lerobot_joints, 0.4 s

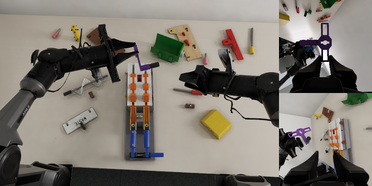R joints 1 77 -50 68 60 -18, 289 -111 246, 31 79 -53, -9 -53 -85, 33. L joints -13 87 -60 -89 54 -53, 346 56 312, 39 -89 -24, 89 30 34, 18. Camera -3 12 840, 38 3 -93, 5 -100 -1
{"right_j1.pos": 1.0, "right_j2.pos": 76.6, "right_j3.pos": -50.4, "right_j4.pos": 67.7, "right_j5.pos": 60.3, "right_j6.pos": -17.6, "right_grip.pos": 35, "left_j1.pos": -12.8, "left_j2.pos": 86.5, "left_j3.pos": -60.4, "left_j4.pos": -88.7, "left_j5.pos": 54.5, "left_j6.pos": -52.6, "left_grip.pos": 19}

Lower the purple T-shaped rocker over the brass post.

{"right_j1.pos": 4.0, "right_j2.pos": 85.1, "right_j3.pos": -55.4, "right_j4.pos": 79.4, "right_j5.pos": 66.0, "right_j6.pos": -8.9, "right_grip.pos": 36, "left_j1.pos": -12.8, "left_j2.pos": 86.5, "left_j3.pos": -60.4, "left_j4.pos": -88.7, "left_j5.pos": 54.5, "left_j6.pos": -52.7, "left_grip.pos": 6}
